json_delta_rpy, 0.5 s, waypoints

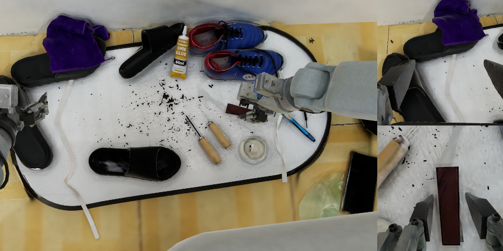R 428 -137 15, 15 38 -91, 94 -35 0, 40. L 468 355 219, 70 -12 -71, -17 -98 -1, 77. Camera 104 45 1203, 24 -3 -97, -12 -99 0

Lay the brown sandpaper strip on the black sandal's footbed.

{"right": {"position": {"x": 0.0, "y": 0.0, "z": -4.0}, "rotation": {"roll": 0.6, "pitch": -0.2, "yaw": -0.6}, "grip": 0.15}, "left": {"position": {"x": 0.7, "y": -1.0, "z": -0.9}, "rotation": {"roll": -0.1, "pitch": 0.1, "yaw": -0.1}, "grip": 0.77}}
